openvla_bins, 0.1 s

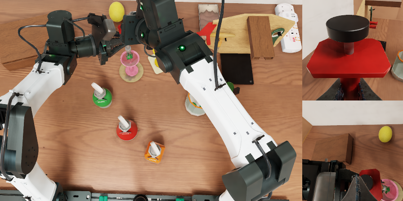R -61 -202 654, -54 -45 71, 84 -20 51, 0. L -71 -177 754, 92 -23 31, 33 90 -30, 16. Camera 869, 0 -32 -95

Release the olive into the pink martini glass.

128 128 129 129 128 128 0 128 127 128 128 128 128 0
